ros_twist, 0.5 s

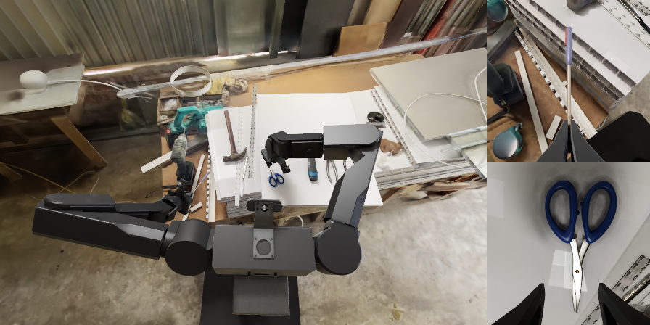R 413 -70 296, 0 0 -100, -42 91 0, 46. L 267 274 274, 67 -39 -64, -51 -86 0, 2. Camera -165 50 1281, 51 1 -86, 2 -100 0

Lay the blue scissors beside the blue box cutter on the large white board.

right_twist: {linear: {x: -0.001, y: 0.016, z: -0.001}, angular: {x: 0.01, y: 0.00, z: 0.05}}
right_gripper: {position: 0.046}
left_twist: {linear: {x: 0.005, y: -0.002, z: 0.015}, angular: {x: -0.02, y: -0.01, z: -0.07}}
left_gripper: {position: 0.000}
